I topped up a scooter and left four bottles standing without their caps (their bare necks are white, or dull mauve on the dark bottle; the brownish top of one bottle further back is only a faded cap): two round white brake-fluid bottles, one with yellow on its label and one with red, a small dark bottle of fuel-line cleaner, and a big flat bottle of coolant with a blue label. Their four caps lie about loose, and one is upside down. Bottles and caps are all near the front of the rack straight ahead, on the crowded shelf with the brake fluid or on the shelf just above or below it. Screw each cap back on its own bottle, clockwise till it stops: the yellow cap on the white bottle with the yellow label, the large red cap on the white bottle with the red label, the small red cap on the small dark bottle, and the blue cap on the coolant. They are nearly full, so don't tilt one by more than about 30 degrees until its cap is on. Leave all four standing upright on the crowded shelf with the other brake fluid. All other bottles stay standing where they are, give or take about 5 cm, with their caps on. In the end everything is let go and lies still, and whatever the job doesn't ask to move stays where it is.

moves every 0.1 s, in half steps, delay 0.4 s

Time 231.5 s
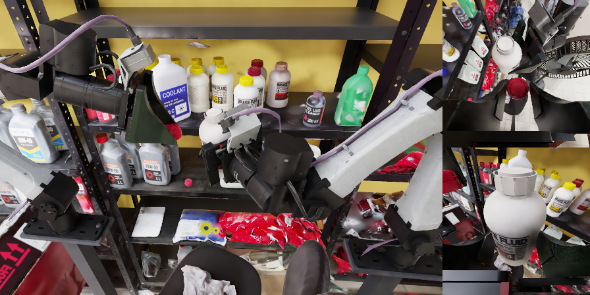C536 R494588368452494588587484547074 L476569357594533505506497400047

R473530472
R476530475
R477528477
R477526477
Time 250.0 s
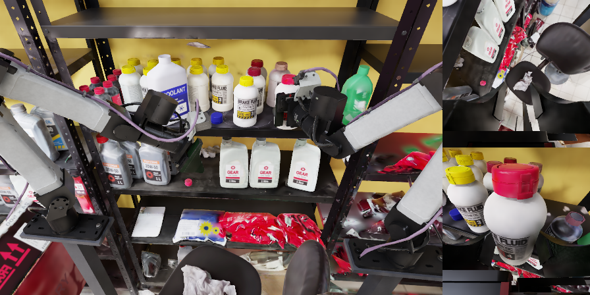C536 R546595433480497598598494520074 L484623397576559529531507405050

R480466554517492510490 L500544565509448487500
R480472545515492510490 L499538556509456489500
R482480532515492508490 L491546557509452489500
R484476517515492510490 L490544561511448487500
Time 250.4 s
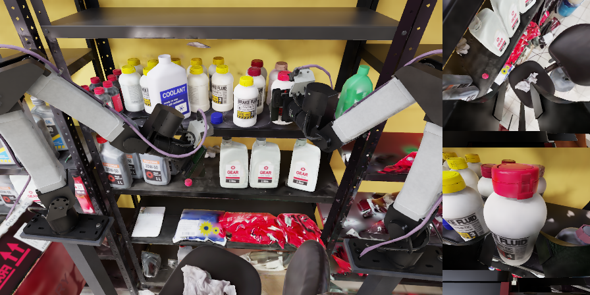C536 R545595442480495598598495519074 L483632404567559544549509413050

R485460513518492512490 L492536554511456487500
R486468510517492510490 L484546552511454489500
R488480510515492508490 L483546557513450486500
R490484509515494508490 L486540552513454488500
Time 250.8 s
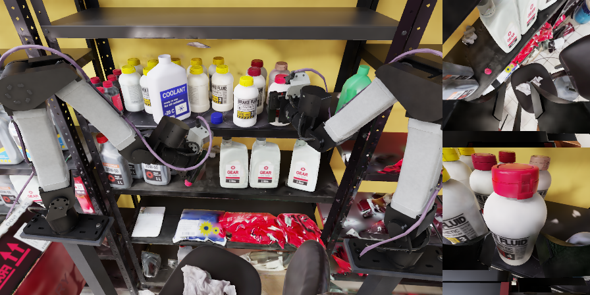C536 R544601447480496598598495520074 L481641410558558557564510424050

R491494507512494507490 L482544553513452486500
R493506504510494506490 L483540559516450483500
R494508502507494504490 L489534555516454483500
R496508499504494501490 L486536560518452482500
